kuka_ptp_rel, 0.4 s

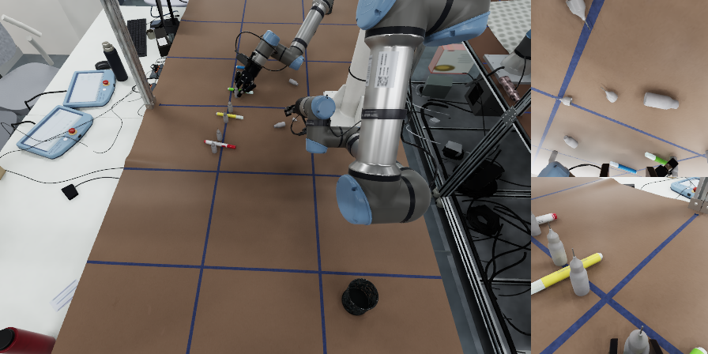R joints 28 -56 68 -22 83 33, 564 -85 24, 55 45 -70, 64 -77 0, 34. L joints -15 -96 -105 -163 -88 -206, 297 134 133, 27 -71 -65, 89 45 -12, 40. Camera 383 1114 1006, 2 -57 -82, -100 -3 0

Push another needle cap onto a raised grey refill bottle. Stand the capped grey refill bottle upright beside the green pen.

R: PTP_REL {A1 0.37, A2 -0.79, A3 2.73, A4 -1.94, A5 0.37, A6 -0.06}
L: PTP_REL {A1 1.29, A2 0.87, A3 -3.64, A4 8.80, A5 0.10, A6 -2.60}
